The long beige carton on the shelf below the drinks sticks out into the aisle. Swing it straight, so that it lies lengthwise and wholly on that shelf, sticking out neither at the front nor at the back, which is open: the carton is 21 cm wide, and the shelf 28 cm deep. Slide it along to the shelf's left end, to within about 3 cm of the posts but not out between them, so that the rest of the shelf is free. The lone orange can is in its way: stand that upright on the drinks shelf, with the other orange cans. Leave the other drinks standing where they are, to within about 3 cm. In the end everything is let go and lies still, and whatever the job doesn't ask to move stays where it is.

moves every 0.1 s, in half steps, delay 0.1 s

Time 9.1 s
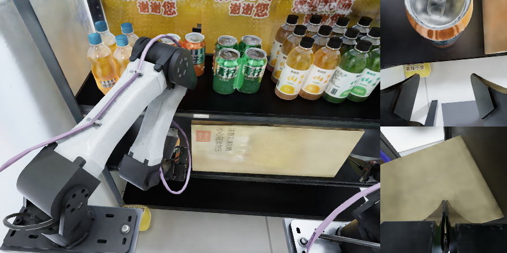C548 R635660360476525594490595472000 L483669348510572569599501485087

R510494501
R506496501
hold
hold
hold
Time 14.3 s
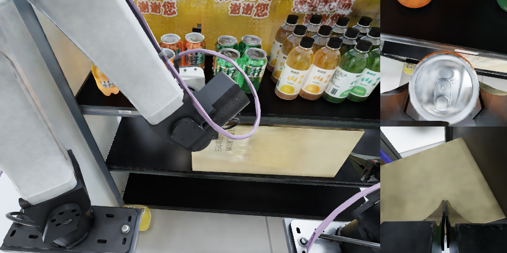C548 R636659360476525594491596473000 L503602342494556583599496510065

L510406517496516513490
L500428514495512511490
L499448506497508505490
L503456504500506500490
L508458501503504495490
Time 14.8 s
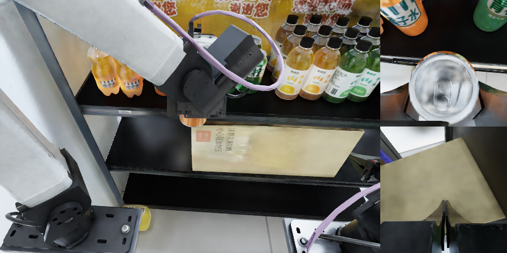C548 R636659360476525594491596473000 L504594344494560580600505504065

L510458503507504491490
L513454506509502489490
L515454506509502489490
L513458506509500489490
L511472505505500491490
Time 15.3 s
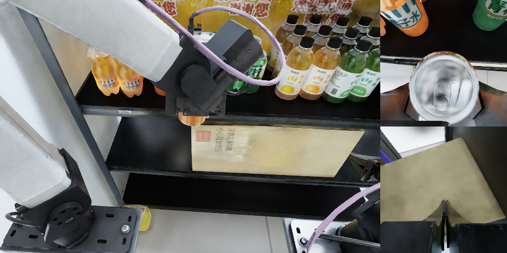C548 R636659360476525594491596473000 L504590345496558581600503503065

L506488501
hold
hold
hold
hold
